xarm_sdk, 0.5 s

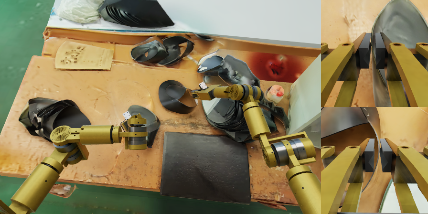R 751 -118 63, 45 35 -82, 62 -79 1, 8. L 528 193 81, 36 22 -91, 62 -79 5, 6. Camera 58 15 1179, 47 3 -88, 10 -100 2
right.set_servo_cartesian([750.9, -118.3, 63.2, 179.3, -34.9, 38.6])
right.set_gripper_position(76)
left.set_servo_cartesian([528.4, 193.3, 80.8, 176.5, -24.7, 39.5])
left.set_gripper_position(59)

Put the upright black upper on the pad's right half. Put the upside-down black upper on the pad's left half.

right.set_servo_cartesian([731.7, -116.0, 106.2, 180.1, -34.5, 37.9])
right.set_gripper_position(0)
left.set_servo_cartesian([525.1, 200.1, 125.2, 176.8, -24.3, 39.6])
left.set_gripper_position(0)
